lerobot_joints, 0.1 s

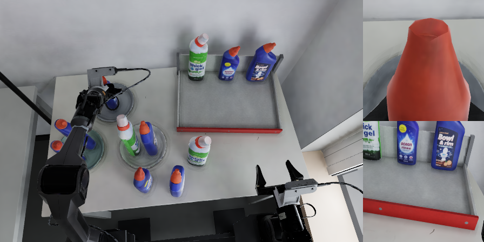R joints 1 0 1 -1 16 -2, 175 -292 168, 98 5 -21, 6 -100 4, 94. L joints -6 109 -82 4 21 -11, 524 260 130, 67 2 -74, 3 -100 0, 40. Camera 18 12 974, 39 -3 -92, -8 -100 0
{"right_j1.pos": 1.4, "right_j2.pos": 0.0, "right_j3.pos": 0.5, "right_j4.pos": -1.3, "right_j5.pos": 16.2, "right_j6.pos": -1.8, "right_grip.pos": 100, "left_j1.pos": -6.1, "left_j2.pos": 109.5, "left_j3.pos": -82.3, "left_j4.pos": 4.3, "left_j5.pos": 20.6, "left_j6.pos": -10.9, "left_grip.pos": 42}

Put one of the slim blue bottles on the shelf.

{"right_j1.pos": 1.4, "right_j2.pos": 0.0, "right_j3.pos": 0.5, "right_j4.pos": -1.3, "right_j5.pos": 16.2, "right_j6.pos": -1.8, "right_grip.pos": 100, "left_j1.pos": -6.2, "left_j2.pos": 108.9, "left_j3.pos": -83.4, "left_j4.pos": 4.2, "left_j5.pos": 22.0, "left_j6.pos": -10.8, "left_grip.pos": 17}
